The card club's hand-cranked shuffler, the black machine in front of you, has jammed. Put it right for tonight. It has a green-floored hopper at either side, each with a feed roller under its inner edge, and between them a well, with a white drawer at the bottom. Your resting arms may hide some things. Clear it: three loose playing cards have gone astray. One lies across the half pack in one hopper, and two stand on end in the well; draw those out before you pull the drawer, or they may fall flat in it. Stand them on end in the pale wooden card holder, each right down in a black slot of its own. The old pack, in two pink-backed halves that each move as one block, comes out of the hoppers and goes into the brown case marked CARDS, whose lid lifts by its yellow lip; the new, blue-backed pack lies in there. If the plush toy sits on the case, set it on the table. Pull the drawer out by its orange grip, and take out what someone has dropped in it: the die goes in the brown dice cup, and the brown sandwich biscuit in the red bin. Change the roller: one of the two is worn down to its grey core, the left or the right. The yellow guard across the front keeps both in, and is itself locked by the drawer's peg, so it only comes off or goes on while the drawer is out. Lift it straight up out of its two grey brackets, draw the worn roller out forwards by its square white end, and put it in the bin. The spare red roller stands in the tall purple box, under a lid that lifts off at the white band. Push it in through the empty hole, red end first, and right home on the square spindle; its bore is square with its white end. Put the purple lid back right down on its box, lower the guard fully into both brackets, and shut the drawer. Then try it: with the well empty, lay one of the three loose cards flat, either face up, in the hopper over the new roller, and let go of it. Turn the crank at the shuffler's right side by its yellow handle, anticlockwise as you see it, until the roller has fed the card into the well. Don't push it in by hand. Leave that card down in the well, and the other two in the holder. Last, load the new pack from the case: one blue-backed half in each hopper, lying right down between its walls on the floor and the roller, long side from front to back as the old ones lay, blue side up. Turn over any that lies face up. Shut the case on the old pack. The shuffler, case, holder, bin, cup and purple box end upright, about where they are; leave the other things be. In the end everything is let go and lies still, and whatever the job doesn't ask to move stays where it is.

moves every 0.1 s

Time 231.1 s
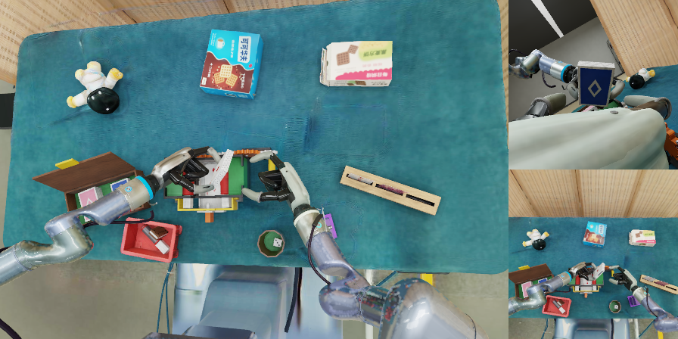C578 R460684265405478524510551585073e530609215 L438686267599492487515549586057e338627211

R490501501495502504500
R491498502497501503500
R491498501498501502500
R491499501498501502500
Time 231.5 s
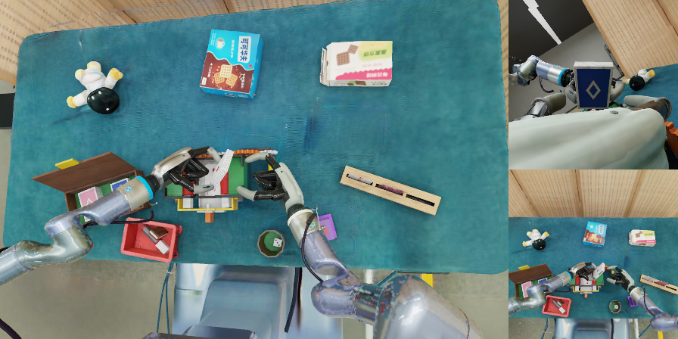C578 R457684266407476527510555583073e529609216 L438686267599492487515549586057e338627211

R491498501498501502500
R491498501498501502500
R493499500
R496500500
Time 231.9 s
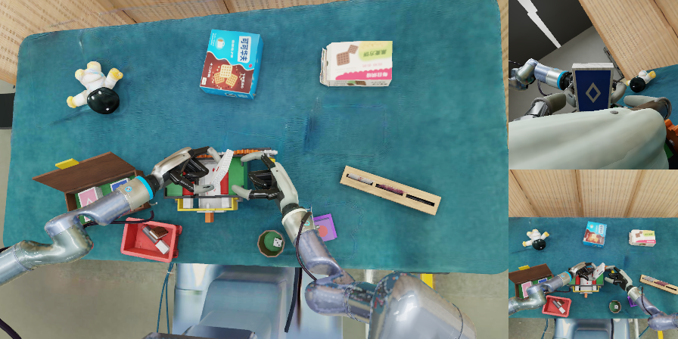C578 R455684267407475528510556582073e528610217 L438686267599492487515549586057e338627211

R498499500
R498499500
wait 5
R493497501500501501500
R489495503
R488494504501501501500
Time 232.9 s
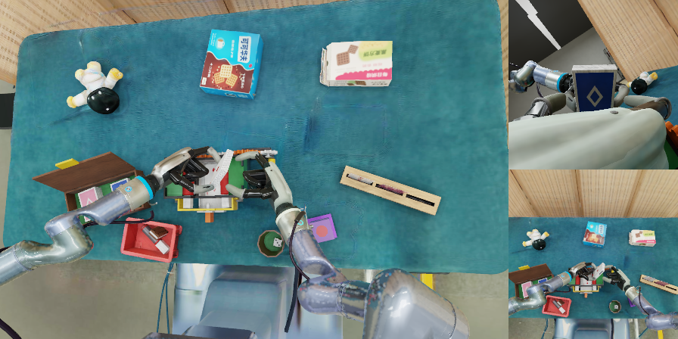C578 R452682267408474529509557582073e526610218 L438686267599492487515549586057e338627211

R493496503
R494497502
R494498502
R493498502
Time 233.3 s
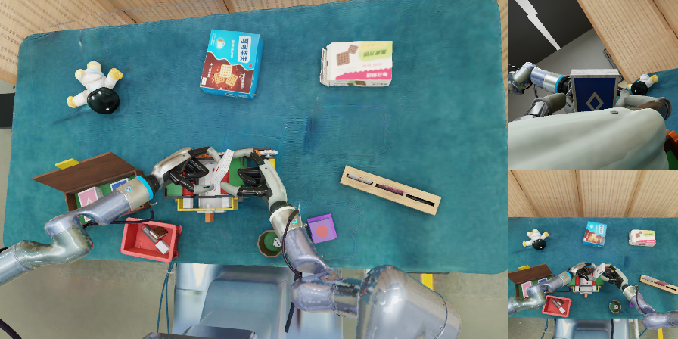C578 R449681268408474529510556582073e524610219 L438686267599492487515549586057e338627211

R493498502
R494498502
R495498502
R498499501501500500470
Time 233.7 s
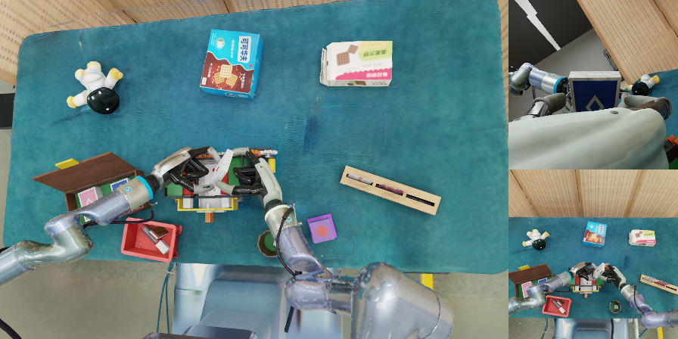C578 R446680269408474529510556582065e522610220 L438685267599492486516549586057e338627211

R499500500501500500470
R500500500500500500488
R500500499500500500489
R500500499500500500489
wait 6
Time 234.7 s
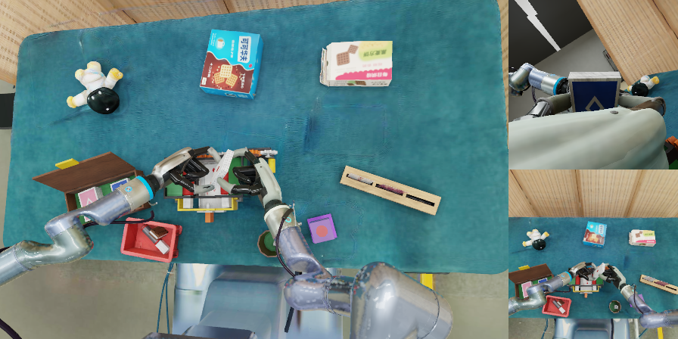C578 R446680269408473530510556582056e522610220 L438685267599492486516549586057e338627211

L500500500500500500521
L500500500500500500521
L500500500500500500511
R501500502
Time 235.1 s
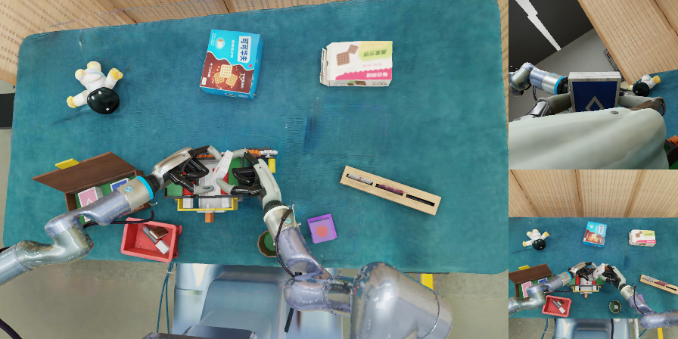C578 R446680269408473529510556582056e522610220 L438685267599492487516549586066e338627211

R501500502
R501500502
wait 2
L492501501
L484501502
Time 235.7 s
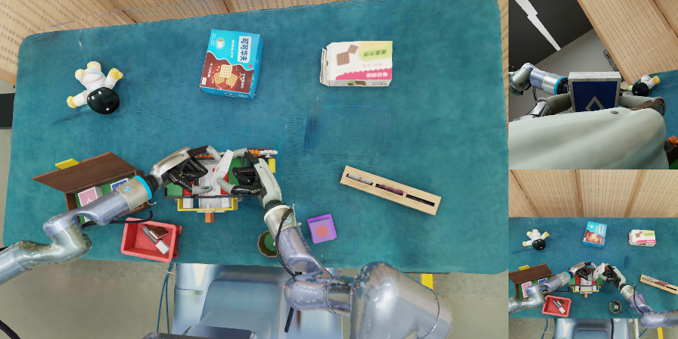C578 R446680269408473529510556582056e522610220 L436685267599492486516549586067e337626211

L480502504
L481501503
R500501499505495495490 L476498504501500503493
R499502499511490491490 L471495507503500506493
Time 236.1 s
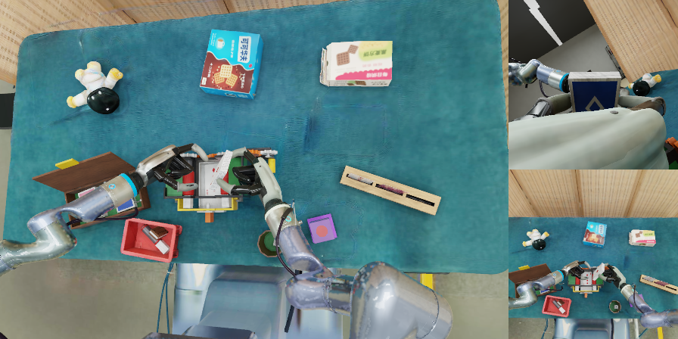C578 R446681269406476524509551586056e522610220 L426686269599496487514548586066e333619210

R500502499513488490490 L470490509506500511493
R499502499512488490490 L470486508507500515495
R499502498507493494490 L481491505505501510500
R499501499507493494490 L481491506505501510495
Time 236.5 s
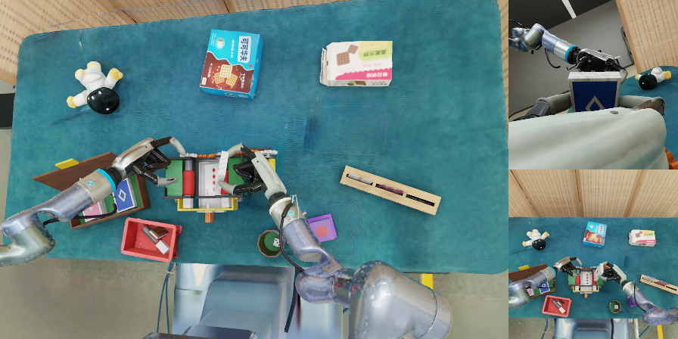C578 R446681269401485508502538593056e522610221 L416682272598513487506543590059e329612209

R499502499510490491490 L475488507507500513495
R499501499507493494490 L482490507506500509500
R500501499507493494490 L481491506505500510500e498482500
R500502499511490491490 L475487507506500514500
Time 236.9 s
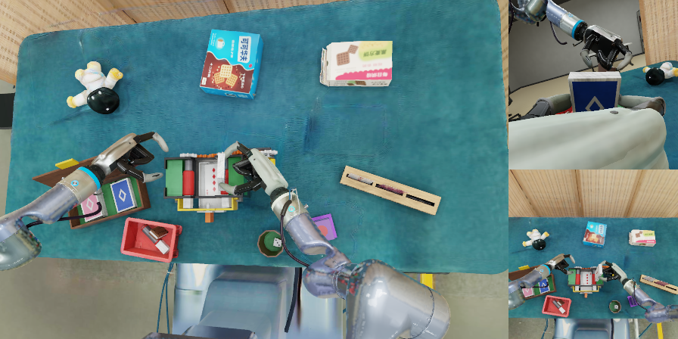C578 R446682268400494497495528596056e521609221 L409678274596526489501538593056e328606209

R500502499513488489490 L469484510509501517491
R499501498512488489490 L470484509509501516491
R499501499512488490490 L470484510508500516493
R499502500513488490490 L470483510508500516500
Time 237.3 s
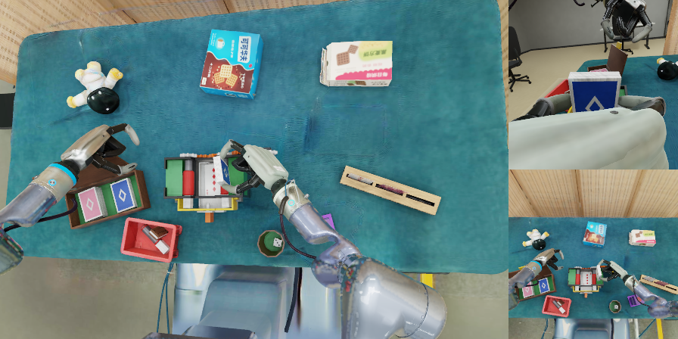C578 R446683268403514479480511597056e519607222 L394671279585552494492524597044e327595208

R499502499513488489490 L473485509507501515500
R498502498512488490490 L476488507506501513500
R499501498512488490490 L488494504504500507500
R499502498512489490490 L497498501
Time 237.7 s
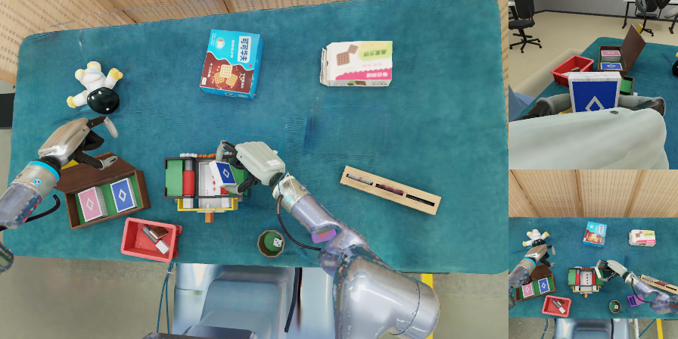C578 R445684268412533467464498593056e517605223 L386667282577564498489516598043e327590207

R499501499512489490490 L502500498
R499501500512488490490 L501500498
R499501500513488490490 L501500499
R499502499513488489490
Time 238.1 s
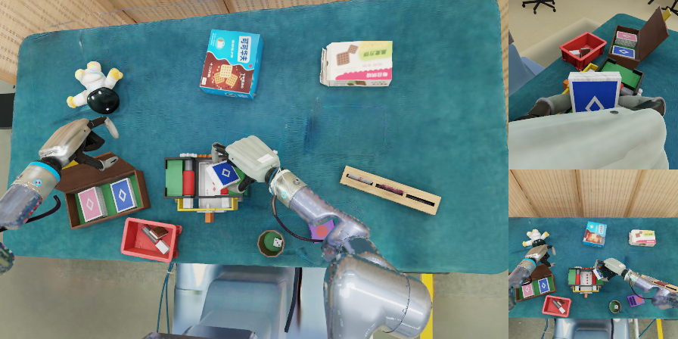C578 R444685267425552461448488584056e514603225 L386667282577564498490516598043e327590208

R499501498512488490490
R500501499512488490490
R500502499512488489490
R499501499512489490490
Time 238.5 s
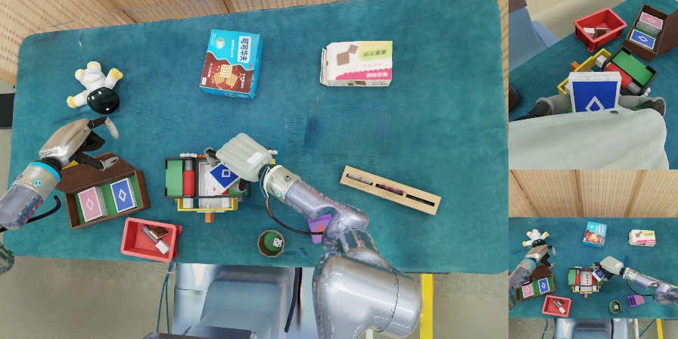C578 R444686267441570460432484571056e511600226 L386667282577564498490516598043e327590208

R499502499512489490490e497492501
R500502499512488490490
R499501500512488490490
R499501500512489489490
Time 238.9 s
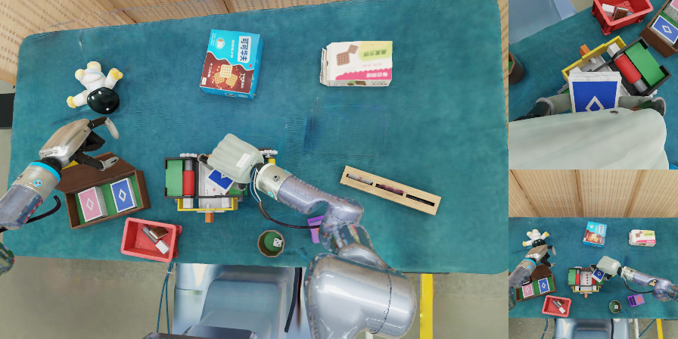C578 R444687267459585466419483556056e509596226 L386667282577564498490516598043e327590208

R500502499512489489490
R499502498511488490490
R499502497511488490490
R500502498512488490490
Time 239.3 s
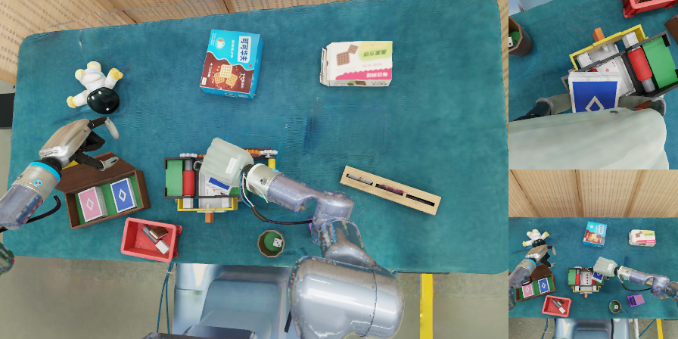C578 R443688267478595477408488538056e505592227 L386667282577564498490516598043e327590208

R500502498511489490490
R500503498511489489490
R499502498512489489490
R499502498511489490490
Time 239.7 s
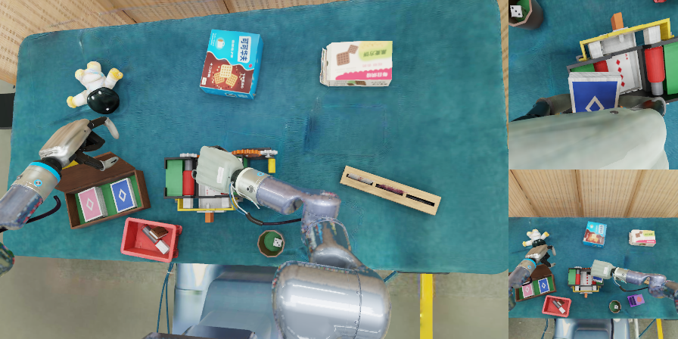C578 R443689266496600492402498521056e502588227 L386667282577564498490516598043e327590208

R499502498511489490490
R500502498512488490490
R499504497511489490490
R500505498511489489490
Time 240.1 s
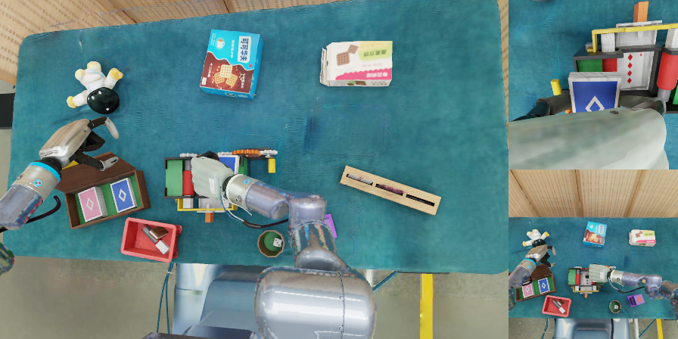C578 R443690266511599511401511504056e498585227 L386667282577564498490516598043e327590208

R500508498507493493490
R500509499503497497490
R501510498501499498490
R500508500501499499490
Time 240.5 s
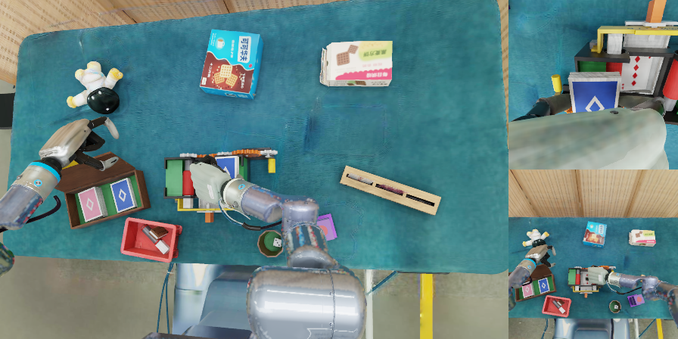C578 R443693266516597517401516499056e496586227 L386667282577564498490516598043e327590208

R500508500501499499490
R500508499502498499490
R500507499
R500506500500499499490
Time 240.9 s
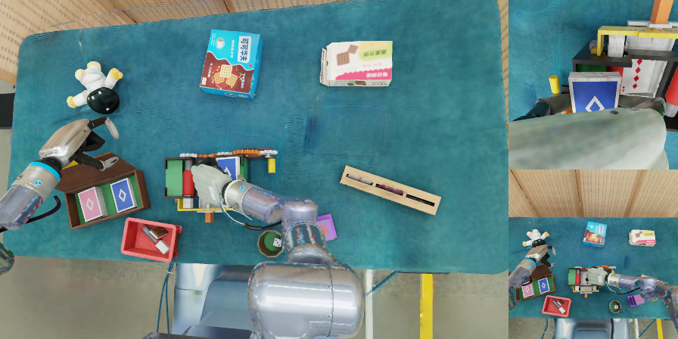C578 R443696266517597519402518498056e496588227 L386667282577564498490516598043e327590208

R500503500
Re504501500
Re505500500
hold
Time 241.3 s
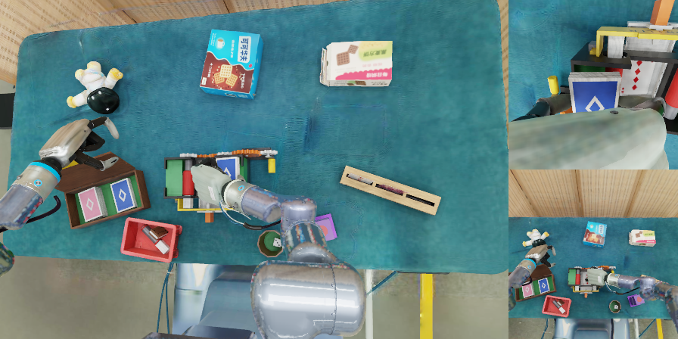C578 R443697265517597519402518497056e497589228 L386667282577564498490516598043e327590208

hold
hold
R499500500500501500490
R497501501500502501490
R497504500
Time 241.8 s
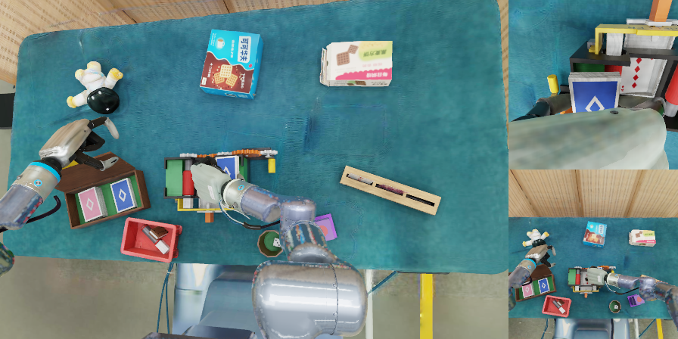C578 R442697266517597519402518498056e497589228 L386667282577564498490516598043e327590208

R499508499
R500507499
R500506500
R499507500
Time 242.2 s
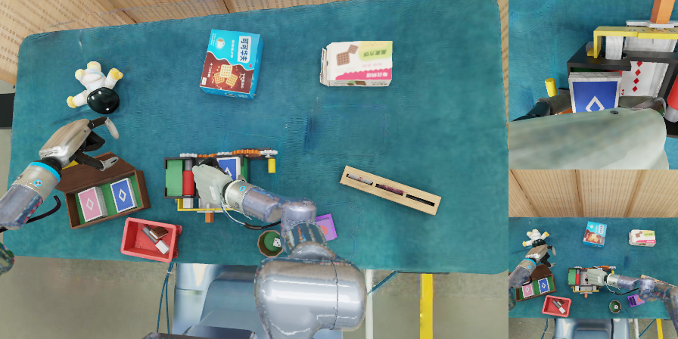C578 R442700266517597519402518499056e497592228 L386667282577564498490516598043e327590208

R499507500
R499507500
R499507500
R499508500
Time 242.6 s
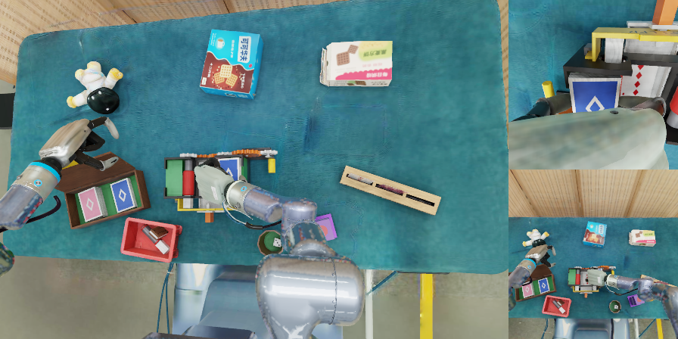C578 R442702266517597519402518499056e497594228 L386667282577564498490516598043e327590208

R499505500
R499502499
hold
hold
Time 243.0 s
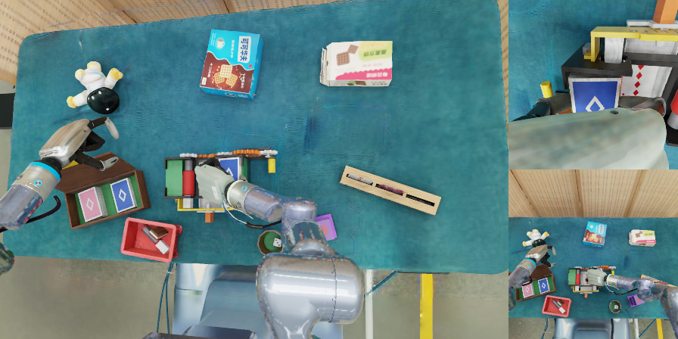C578 R442703266517597519402517499056e497595229 L386667282577564498490516598043e327590207

hold
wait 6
R500500500500500500524 L493501494503507502509
R500500500500500500524 L487501489505513505509
R500500500500500500513 L483502486506515507507
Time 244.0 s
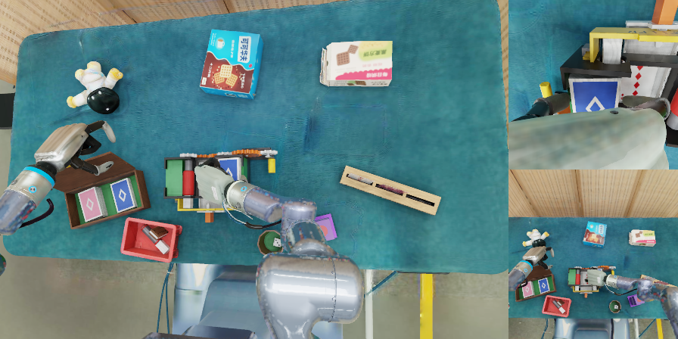C578 R442703266517597519402517499068e497595228 L383667279573568492502510599045e323590202

R500500500500500500505 L485502486507516506506
R500487500 L484504486507515506508
R500473500 L484506486507515506507
R509468510502504501490 L486508487506514506509
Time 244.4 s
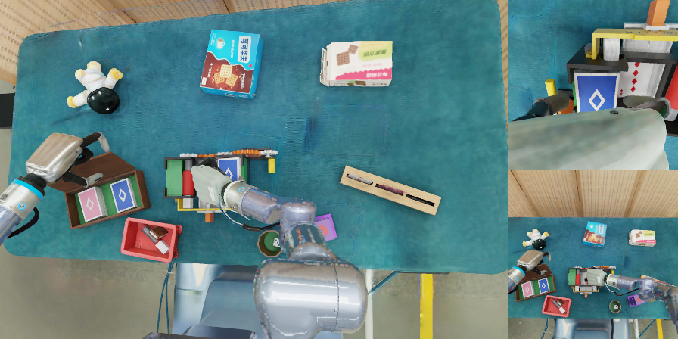C578 R442697265516597518401517500069e498590228 L377669273563576483524502597051e317592191

R520473514502509502490 L487509489505512505508
R520481513501509503495 L490507492504509503505
R522485514501510504492 L490510491504509503507
R526487515501512504493 L489513490505511504507
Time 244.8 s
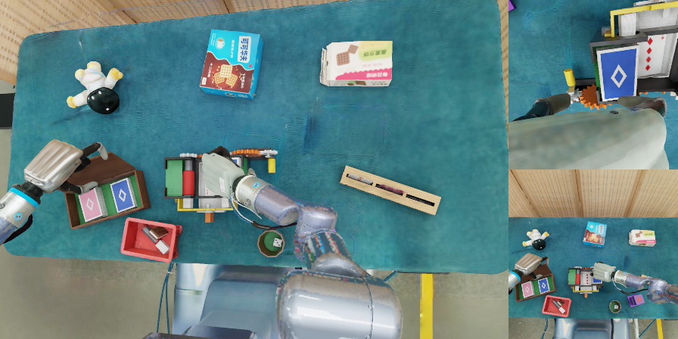C578 R451689270515597517402513514058e504584225 L372673269555581479539497592056e314596183

R526489516500512504500 L490512491504510504505
R526489516500511504494 L491515492504510504506
R529487518501512504494 L490519491505511504506
R527488516502512504500 L490518490504509503505
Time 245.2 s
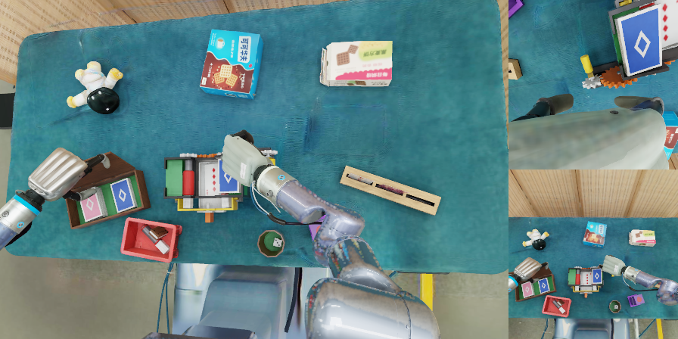C578 R462685277512598516405507530051e511583223 L368680265546586477553495584059e313605176

R526489515501512504493 L491521491504509503507
R528489516500513504493 L490526490505511504507
R526488517501511504500 L491525490503509503505
R522490514501509503500 L491526491503509503507
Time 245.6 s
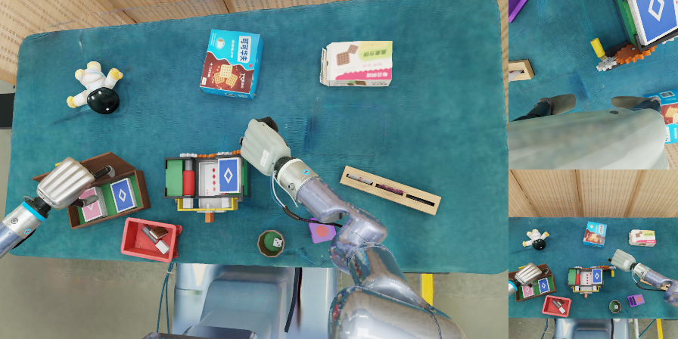C578 R473682282509599514411502545044e516582220 L364690261537590476566493575064e314615172

R520490513502509502500 L490530491505511504507
R517491511502508503500 L491528490504509503505e509530492
R508495505501504502500 L493526491503508502507
R503498503 L493526493503508502507
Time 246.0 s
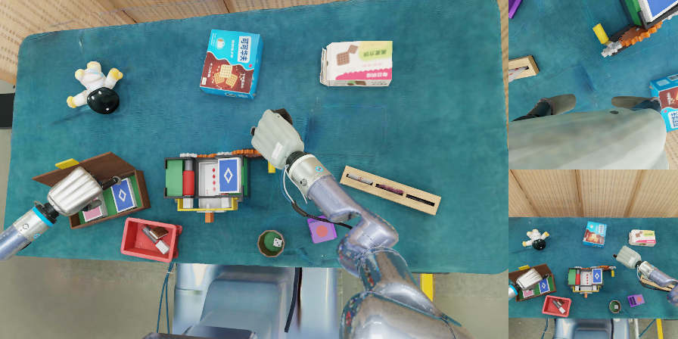C578 R478680285508599514415499553044e518581219 L360700258529593477575493566068e317625170

R501498502 L495523494502506501505
R500498502 L498517496502505501500
R500498502 L499509498
R500498502 L500508499
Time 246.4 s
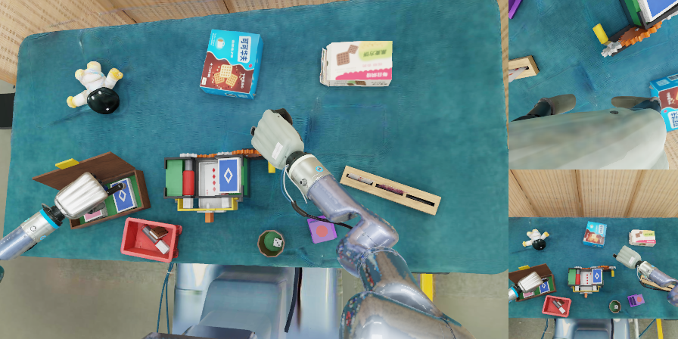C578 R478680285508599514415499553044e518581219 L358708255525594478580493560069e319630171

R501498501 L500509500
R501498501 L500510500
L500508500
L500507500
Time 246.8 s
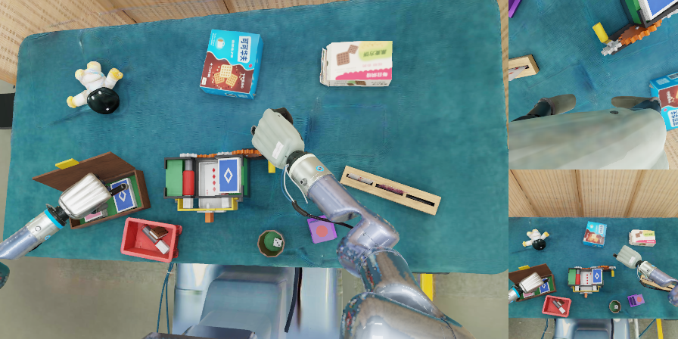C578 R478679285508599515415499553044e518581219 L358711255525594478580493560070e321633172

L500507500501501500500
L500507501
L500506500
L500503500
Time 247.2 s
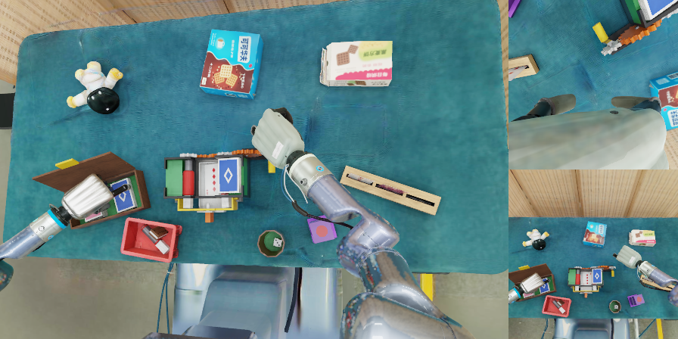C578 R478679285508599515415499553044e518581219 L358714255525594478580493559070e322635172

hold
hold
hold
L501508501
L501516501
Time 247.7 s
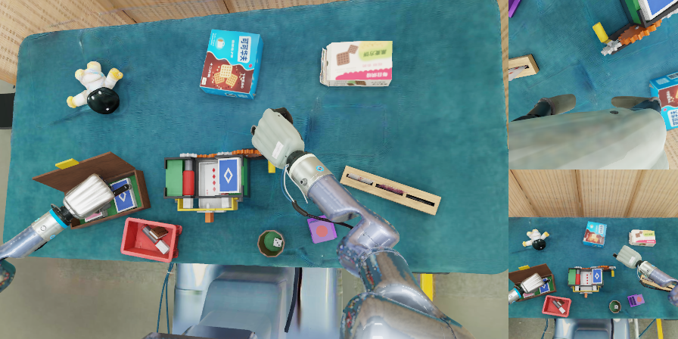C578 R478679285508599515415499553044e518581219 L358715255525594478580493559070e323636173

L501517500
L501514500
L501507500499500500470
L501502500500500500470
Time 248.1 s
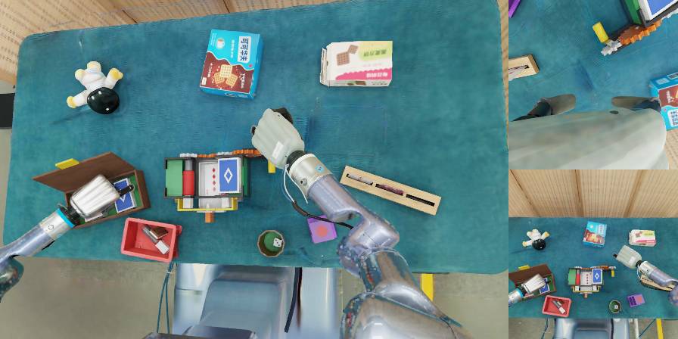C578 R478679285508599515415499553044e518581219 L358721255525594478580493559061e326639175

L500500500500500501486
L500500500500500500486
L500500500500500500486
hold
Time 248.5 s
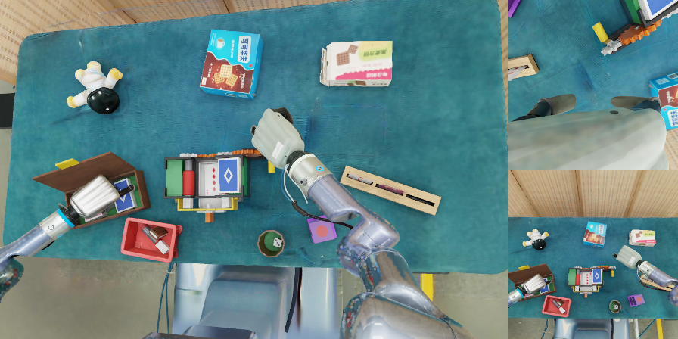C578 R478679285508599515415499553044e518581219 L358721255524594478580493559061e325639175

hold
hold
hold
L500488499
L500475499
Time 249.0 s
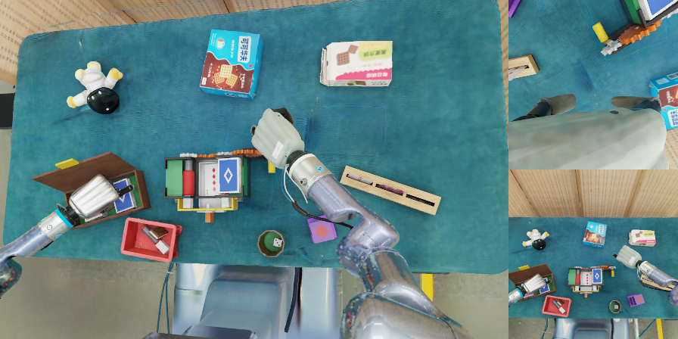C578 R478679285508599515415499553044e518581219 L359717255525594478580493559061e324637174

L502465503
L506462505501502501490
L520463511501505502490
L530465516501507502490
